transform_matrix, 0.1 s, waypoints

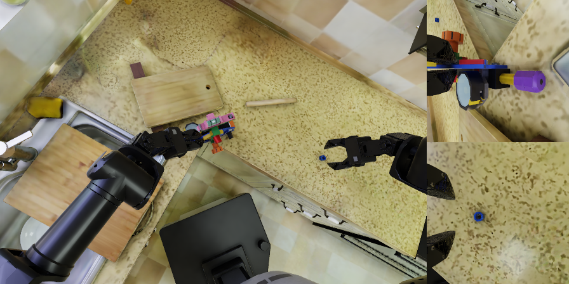R 270 -452 76, 3 6 -100, -97 24 -2, 49. L 485 -32 83, 2 -70 -71, 100 2 0, 6. Camera 363 79 799, 13 -20 -97, -36 -92 14
right matrix: -0.234 -0.972 0.029 0.270 -0.970 0.235 0.055 -0.452 -0.060 -0.015 -0.998 0.076; gripper: 0.049
left matrix: -0.015 1.000 0.016 0.485 0.711 0.022 -0.703 -0.032 -0.703 0.001 -0.711 0.083; gripper: 0.006

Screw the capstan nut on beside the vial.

right matrix: -0.209 -0.978 0.023 0.269 -0.977 0.210 0.045 -0.458 -0.049 -0.013 -0.999 0.076; gripper: 0.051
left matrix: -0.022 1.000 0.019 0.484 0.714 0.030 -0.699 -0.031 -0.699 -0.002 -0.715 0.080; gripper: 0.000
